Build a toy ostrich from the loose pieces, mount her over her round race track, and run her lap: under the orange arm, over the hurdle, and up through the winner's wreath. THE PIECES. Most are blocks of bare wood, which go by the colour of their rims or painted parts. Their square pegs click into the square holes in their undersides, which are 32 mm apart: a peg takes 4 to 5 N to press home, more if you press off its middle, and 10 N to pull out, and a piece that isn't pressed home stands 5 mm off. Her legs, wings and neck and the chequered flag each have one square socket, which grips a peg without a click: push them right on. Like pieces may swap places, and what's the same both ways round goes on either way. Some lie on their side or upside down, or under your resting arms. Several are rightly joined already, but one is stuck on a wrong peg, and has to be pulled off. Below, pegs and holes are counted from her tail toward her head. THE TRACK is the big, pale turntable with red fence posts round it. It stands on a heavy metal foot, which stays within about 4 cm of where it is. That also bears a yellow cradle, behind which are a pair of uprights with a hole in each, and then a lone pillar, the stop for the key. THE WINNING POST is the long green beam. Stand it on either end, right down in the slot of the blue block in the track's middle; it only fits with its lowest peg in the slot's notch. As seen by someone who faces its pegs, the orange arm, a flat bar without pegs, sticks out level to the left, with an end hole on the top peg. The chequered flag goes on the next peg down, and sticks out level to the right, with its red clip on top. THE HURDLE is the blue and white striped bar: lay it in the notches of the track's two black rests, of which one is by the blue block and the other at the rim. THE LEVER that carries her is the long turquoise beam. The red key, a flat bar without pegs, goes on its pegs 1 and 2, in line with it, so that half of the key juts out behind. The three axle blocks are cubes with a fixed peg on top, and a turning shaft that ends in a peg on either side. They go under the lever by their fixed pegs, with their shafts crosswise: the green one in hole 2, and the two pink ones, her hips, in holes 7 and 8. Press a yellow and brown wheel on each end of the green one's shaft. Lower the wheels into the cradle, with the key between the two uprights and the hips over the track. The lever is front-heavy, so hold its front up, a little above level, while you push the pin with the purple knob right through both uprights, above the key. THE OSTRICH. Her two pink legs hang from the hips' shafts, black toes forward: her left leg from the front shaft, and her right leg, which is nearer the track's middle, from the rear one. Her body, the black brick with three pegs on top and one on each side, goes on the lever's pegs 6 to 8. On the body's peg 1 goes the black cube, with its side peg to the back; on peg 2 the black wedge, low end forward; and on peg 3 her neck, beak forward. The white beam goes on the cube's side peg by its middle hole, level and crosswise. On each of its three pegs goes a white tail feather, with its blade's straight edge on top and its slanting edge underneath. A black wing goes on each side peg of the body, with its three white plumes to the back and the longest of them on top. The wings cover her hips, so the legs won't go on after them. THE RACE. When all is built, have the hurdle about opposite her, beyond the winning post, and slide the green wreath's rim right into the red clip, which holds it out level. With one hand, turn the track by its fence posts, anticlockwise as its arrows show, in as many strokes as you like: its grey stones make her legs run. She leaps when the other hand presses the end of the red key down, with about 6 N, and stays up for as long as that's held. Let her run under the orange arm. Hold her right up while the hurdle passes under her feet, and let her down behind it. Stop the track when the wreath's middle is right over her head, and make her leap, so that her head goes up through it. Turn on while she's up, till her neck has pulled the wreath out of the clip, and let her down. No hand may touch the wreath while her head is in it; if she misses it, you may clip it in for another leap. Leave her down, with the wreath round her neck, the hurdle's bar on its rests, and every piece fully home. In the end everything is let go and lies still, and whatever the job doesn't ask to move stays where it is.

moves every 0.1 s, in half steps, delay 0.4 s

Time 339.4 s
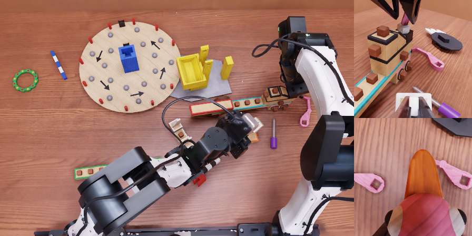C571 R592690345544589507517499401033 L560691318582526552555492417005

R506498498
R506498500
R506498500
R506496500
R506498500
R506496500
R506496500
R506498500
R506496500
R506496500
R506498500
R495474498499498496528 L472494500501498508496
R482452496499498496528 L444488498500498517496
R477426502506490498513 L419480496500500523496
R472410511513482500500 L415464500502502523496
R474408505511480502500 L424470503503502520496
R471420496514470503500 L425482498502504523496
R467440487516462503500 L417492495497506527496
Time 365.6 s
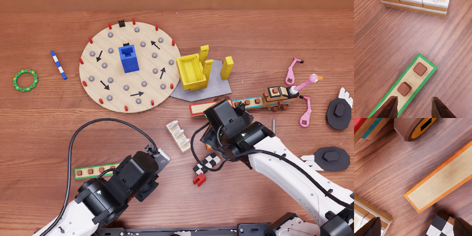C571 R534701309490596526581523446057 L485700286523586546571518432027

R506506511472544517500 L478502482501494504500
R506506511472546517500 L494496496504494499500
R505506509471548519500 L503490503502496495500
R504506509471548519500 L503492501
R504508511470550518500 L504492500
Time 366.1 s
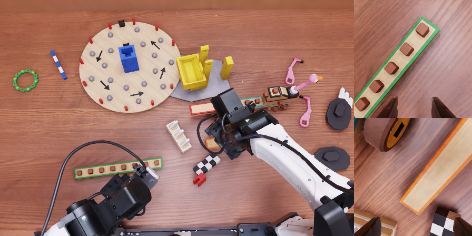C571 R537702310488598514563518424057 L477700279518584551572524435027

R502510510470550518500 L504492500
R501518508472548517500 L503492501
R498524507474546516500 L504492500
R495520504479534512500 L504492500
R490518502486522509500 L504492500
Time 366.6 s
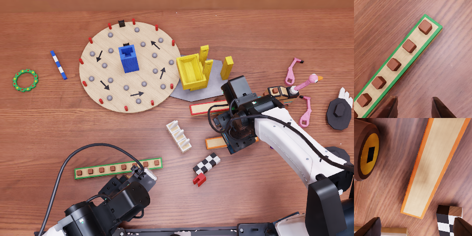C571 R540703311484599502539508408057 L477700279518584552572524435027

R488514502492512507500 L503494501
R490516497494508507500 L503492501
R490522495496506506500 L504492500
R492526490493504505500 L504492500
R496528482491504504500 L504494500
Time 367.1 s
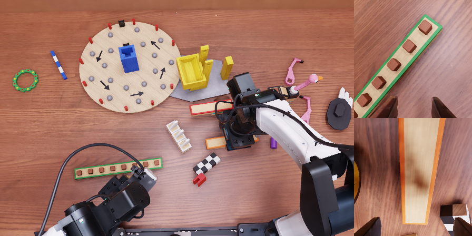C571 R540706311479598496521500402057 L477700279518584552573524436027

R496524484491504504500 L504494500
R496520484491502504500 L504494500
R495518487493502503500 L503494501
R495518487493502503500 L503494501
R497518486493502503500 L504494500
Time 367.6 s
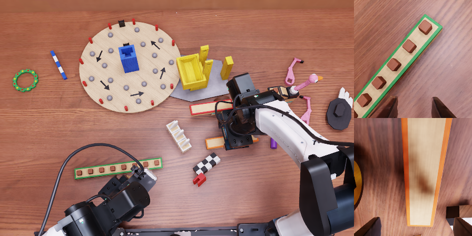C571 R539708312478598497520501402057 L477700279518584552573524436027

R497518486493502503500 L504494500
R495518487493502503500 L504494500
R495516487493502503500 L504494500
R495516487493502503500 L504494500
R495516487493502503500 L503494501
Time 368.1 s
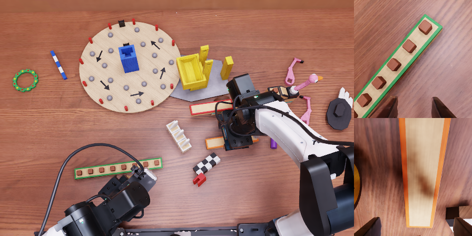C571 R539708312478598497519501402057 L477700279518584552573524436027

R495516487493502503500 L503494501
R495516487493500503500 L504492500
R495516487493500503500 L504494500
R496514489493500503500 L504494500
R496512491494500502500 L504494500
R496512491494500502500 L504494500
R496510491 L504494500
R496510491 L504494500
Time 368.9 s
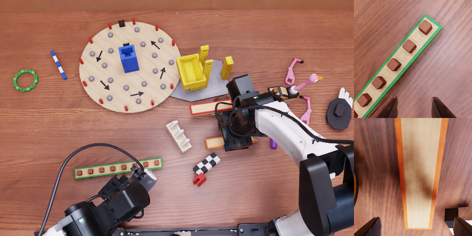C571 R539709311478597496519501402057 L477700279518584552573524436027

R496510491 L503494501
R496510491 L503494501
R496510491 L504494500
R497510493 L504494500
R499506496 L504494500
L504494500
L504494500
L504494500
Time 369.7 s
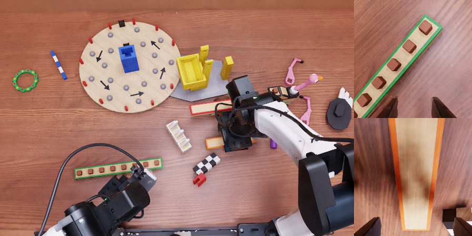C571 R539710310477597494519499402057 L477700279518584552573524436027

R494512500 L504494500
R490520502501500502500 L503494501
R491524499499502503500 L503494501
R493520498 L504494500
R495516498 L504494500
R495516498 L504494500
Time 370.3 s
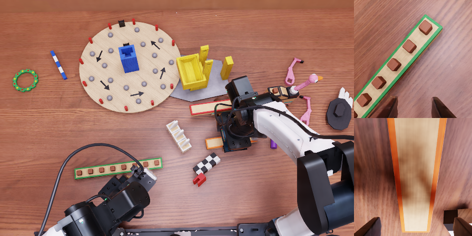C571 R538711311476597495519500402057 L477700279518584552573524436027

R494516496 L504494500
R494516496 L504494500
R497514497 L504494500
R499508498 L504494500
L504494500
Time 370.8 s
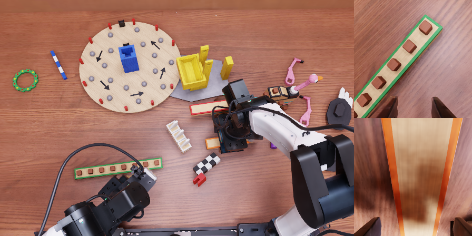C571 R537715311475597495518499402057 L477700279518584552573524436027

L504494500
L503494501
L503494501
L504494500
L504494500
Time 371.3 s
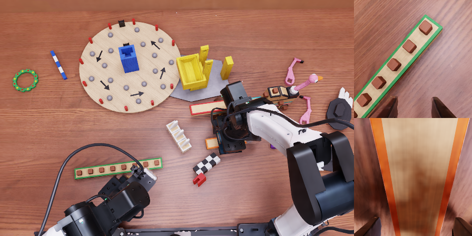C571 R536717310476597494518499402057 L477700279518584552573524436027

L504494500
L504494500
L504494500
L504494500
L504494500
L504494500
R500500500501498502460 L503494501
R500500500501498502460 L503494501
R500500500500500500465 L504494500
R500500500500500500470 L504494500
R500500500500498500470 L504494500
R500500500500498500470 L504494500
L504494500
L505494502
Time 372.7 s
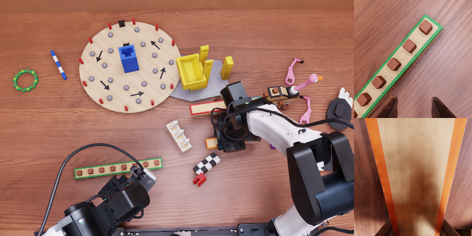C571 R536717310475597495518499402031 L477700279518584552573524436027

L505494502
L505494502
L504494500
L504494500
L505494502
L503494503
L504494500
L504494500
L504494500
L505494502
L505494502
R497470508505500502490 L506500498499508503500
R494442517508500503490 L506506493495516508500
R489424528513500506490 L507510491493518511500
R476402533519492506490 L508512488492526512500
R469390525519482506490 L511510489492530512500
R468400516517478504490 L513508489491530510500
R463410514516470503490 L514508486491534510500
R458418507513462501490 L518506485491540510500
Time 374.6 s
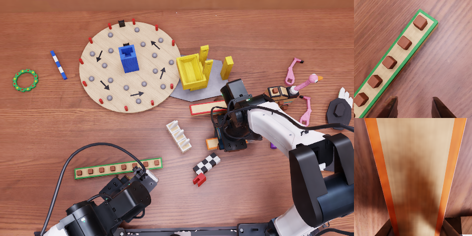C571 R535709310476597492522498403031 L478702277518586547567524430027

R451428506513456500490 L520502486494540507500
R452444508511452500490 L522500485494538502500
R453460505508452499490 L518496491497528499500
R455470504508452499490 L513494495499518498500
R452472503510452498490 L510494498501510497500
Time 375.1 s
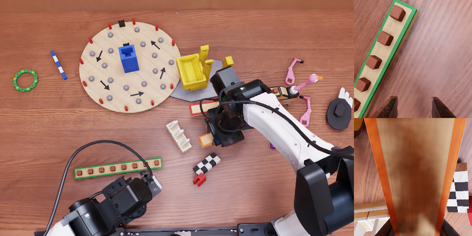C571 R528696309477597489543500410031 L479705275519590539552525418027

R453476505511450500490 L509494501501506497500
R455482504510450498490 L507494502
R456486504510450498490 L507494502
R456490504510450498490 L509494501
R455490504511450500490 L509494501
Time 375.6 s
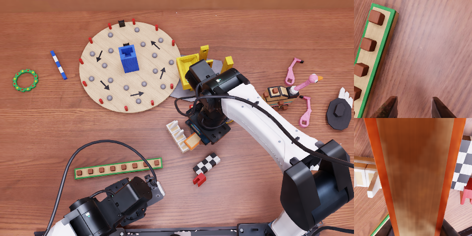C571 R517691307482597482571500430031 L480705274522591536544524413027

R455494504511450500490 L507494502
R455496504511450500490 L508494503
R455502504508450499490 L508494503
R455506504508450499490 L507494502
R453514505509450501490 L507494502
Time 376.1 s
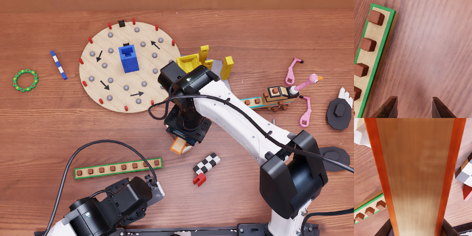C571 R505691304489597477592501461031 L480705273522591536544524413027

R452520503509450501490 L507494502
R460528502508458499490 L507494502
R472532504508468499490 L507494502
R481528507508476499490 L507494502
R485518512510484498490 L507494502
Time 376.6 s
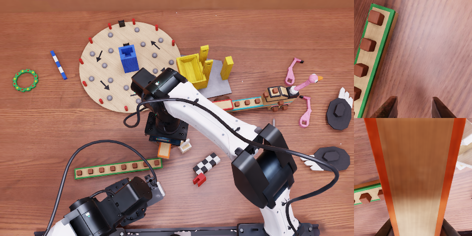C571 R496696302496597474600502491031 L480705273522591536544524413027

R488514513510490498490 L506494504
R492510514510496498490 L506494504
R495508515510498498490 L505494502
R499510513510500498490 L505494502
R501512508507500497490 L503496503
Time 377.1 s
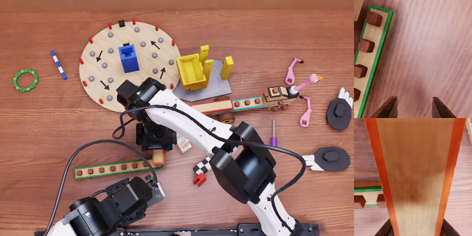C571 R492703300502596472600500509031 L480705273522591535542523412027

R506516504506500493490 L503496503
R509518501503500492490 L503496503
R508514503506500493490 L503496503
R508508505507502495490 L503496503
R507504506505502496490 L503496503
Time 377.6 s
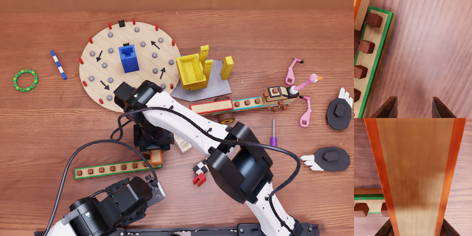C571 R491705301502597474599501511031 L480705273522591535542523412027

R507500506505502496490 L503496503
R507500506505502496490
R505500507505502496490
R505500507505502496490
R504500509506502498490
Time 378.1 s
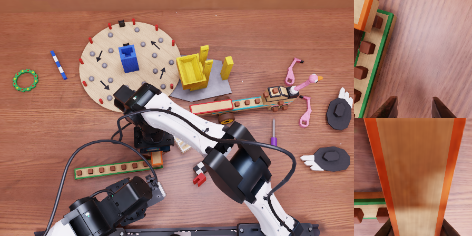C571 R491707300503597474599500512031 L481704274523591535542523412027

R504500509507502497490
R505500509506502498490
R507498506505502496490
R507498506505502496490
R505500507505504496490
R502504506507504497490
R499510503507504497490
R501512497505504496490
R501512497504504494490
R503508501504506494490
R504506505505506496490
R505504507505506496490
R507502506505506496490
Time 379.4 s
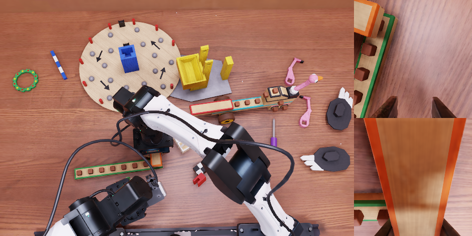C571 R490708299503597475599500513031 L481704274523591536542523413027

R507502506505506496490
R507502506505506496490
R507502506505506496490
R507502506505506496490
R507500506505506496490
R505498507505506496490
R502496506506504498490
R502496506
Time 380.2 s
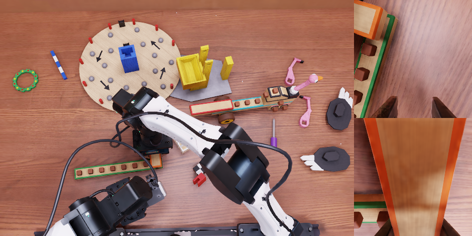C571 R490709299504597475599500513031 L481704274523591536542523413027

R501496504
R501496504
R501494504
R501494504
R497494503
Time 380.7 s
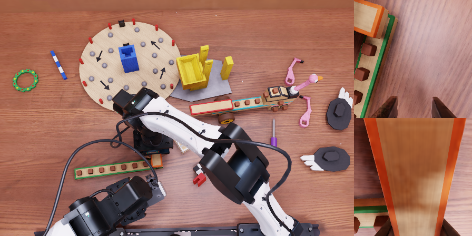C571 R491710299505597475599498511031 L481704274523591536542523413027

R493492503503502503490
R493492505
R495492504
R494492502
R494492502
R494492502
R495492504
R494492502
R497492503
R496492501
R496492501
R496492501
R497492503
R497492503
R498496501
R498500501500502500490
R502502499
R502504499
R502506499499502496490
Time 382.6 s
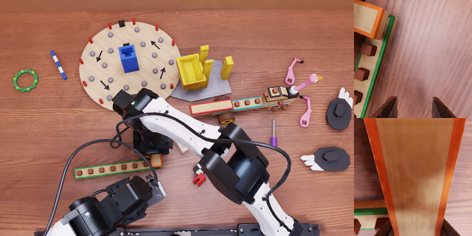C571 R490710299504597476599498511031 L481704274523591536542523413027

R502508499
R504512499
R504514500
R509520501499500492490
R513526500499500492490
R511526500499500492490
R506516500498502494490
R502506499499502496490
R502506499
R500508500
R501508502
R501508502
R500508500
R501508502
R500508500
R500508500
R501508502
R500508500
R500508500
R501508502
R501508502
R499496503501498502490
R497486503502494506490
R498482501502492506490
R500480500501494504490
R500484500
R500490500501496502490
R500494500
R502500499498496501490
R503506497497498499490
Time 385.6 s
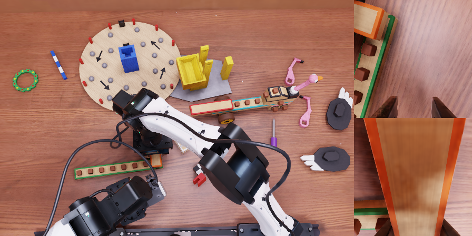C571 R490710299504597476599499512031 L481704274523591536542523413027

R501508497
R503510497
R503514497497498497490
R505514496496498495490
R505512496
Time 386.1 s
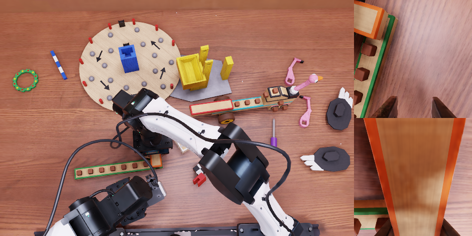C571 R490710299504597476599499513031 L481704274523591536542523413027

R502504499
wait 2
R504510500
R510518498500498496490
R519534495501498491490
R529548493499498485490
R536554493499496481490
R544562492500496477490
R542562493500496477490
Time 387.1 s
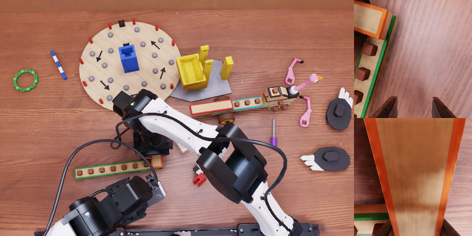C571 R491713299505597475599498513031 L481704274523590536542523413027

R541560495500496477490
R530544495500498483490
R521528494498498490490
R514514497500498494490
R502500499502498499490
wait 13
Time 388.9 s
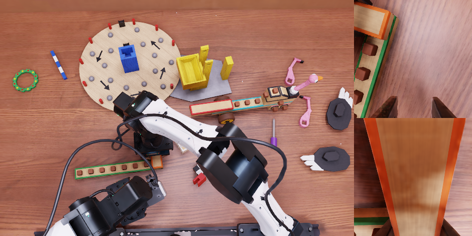C571 R491713299505597476599498514031 L481704274523590536542523413027

hold
R503502501499500498523
R503502501499500498523
R503502501499500498519
R496498501
R494498502497504503500
R493496503495504504500
R492496501495504504500
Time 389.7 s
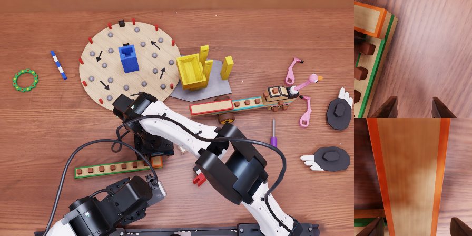C571 R492714299508597478599496515052 L481704274523590536542523413027

R491496504496504506500
R491496504496504506500
R491496504496504506500
R492496501496504506500
R492496501495504504500
R492494501496504506500
R491494504496504506500
R491494504496504506500
R491494504496504506500
R491494504496504506500
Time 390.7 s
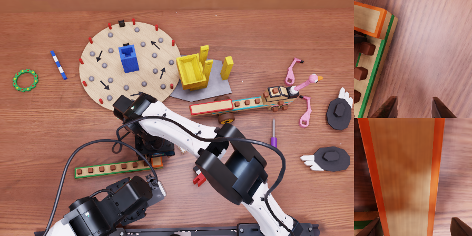C571 R492714299509597478599495515052 L481704274523590536542523413030

R491494504496504506500
R491494504496504506500
R489468511496504506500 L500502500500500500509
R487442518498504507500 L500502500500500500509
R493418520502510506500 L500502500500500500505
R504408522504518505500
R513400523507524506500
R505410524510522509500
R519420512512532504500
R539434496509540496500
R558446489508550488500
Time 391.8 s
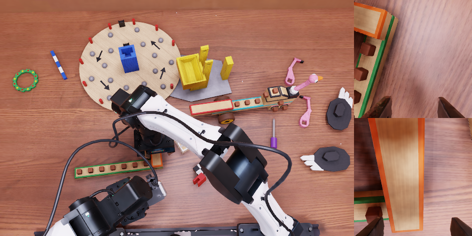C571 R494705299511596475599491511052 L481704274524590536542524413036

R562456489510556486500
R564466493511558485500 L489498515500488500500
R562472494513560484500 L477494530501474497500
R561476498516560485500 L468492544502462495500
R559482499516560485500 L464488552504456494500
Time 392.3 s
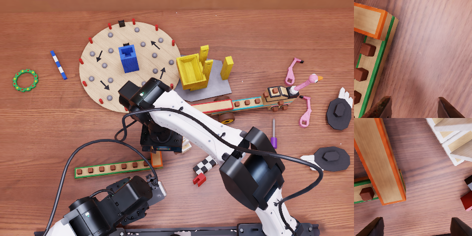C571 R500696298509597477599488489052 L481704274524590536542524413036

R559488499516560485500 L462488557504454494500
R559494499516558485500 L461486560503452492500
R559506497518558485500 L460482564505452492500
R559516497518558485500 L459480567508452493500
R556532496516554485500 L456480570508452493500
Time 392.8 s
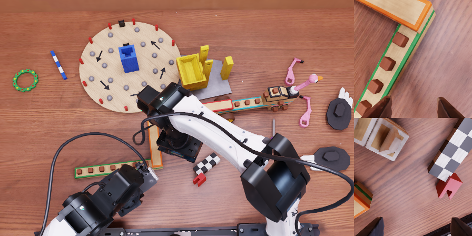C571 R512695295513596477587477457052 L474704282517589542563523426036

R554544495514550486500 L450480572506452493500
R537546497511536489500 L448478573509452495500
R521540499508522493500 L449478575509454495500
R508522505507512495500 L461482555507466497500
R508510503503508497500 L460482558507468497500
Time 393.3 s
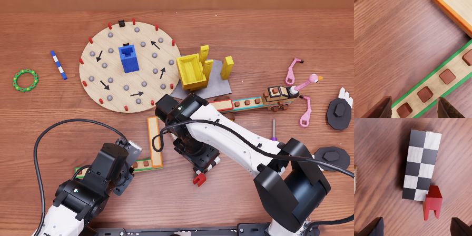C571 R522704292516596479567474430052 L465702296506587548585521452036

R510506503502506495500 L453482563509466496500
R510504503500504496500 L455482562507466497500
R510504503500504496500 L453484563507466497500
R508504503 L449484568509466496500
R508504503 L446486572510466498500
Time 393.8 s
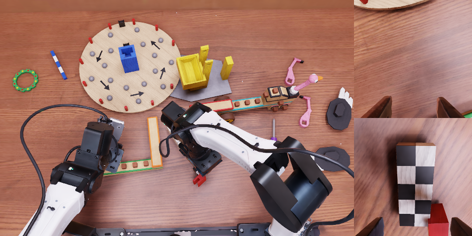C571 R524708292516597481561475425052 L456700308497585552595519475036

R508504503 L445492570510466498500
R508504503 L446496572510468498500
R508502503 L441498571507468497500
R508502503 L459498550506476498500
R508502503 L459500550508476499500
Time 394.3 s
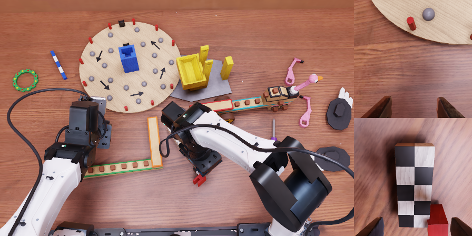C571 R524709292516597480561475425052 L447699322489583555599516496036

R506502504 L454502558508476499500
R506502504 L443506571508472499500
R506502504 L458504548506478500500
R506502504 L459504550506480500500
R506502504 L454506558508478499500
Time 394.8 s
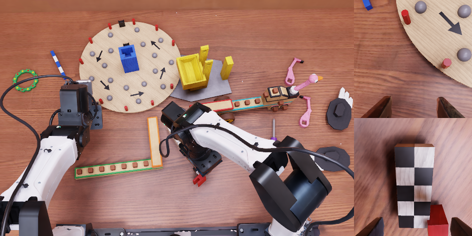C571 R524709292516597480561475425052 L438700334482580557598513512036

R505502502 L442508573510474498500
R505502502 L457508546506480498500
L457508546506480498500
L454506558508478499500
L444510572510476498500
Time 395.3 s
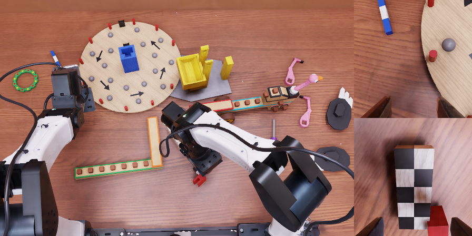C571 R524709292517597481560475424052 L429702347477578559596510526036

L456510549506482500500
L457510546506482500500
L453510556508480499500
L446512565510478498500
L457512544506482500500
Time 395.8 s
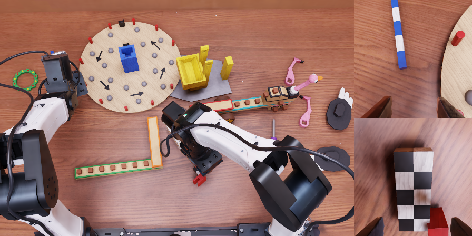C571 R524709292517597481559474424052 L421705358472575559593506537036

L463516538504486500500
L469516537504488500500
L469518537503488501500
L472518528500490500500
L474514523501490502500
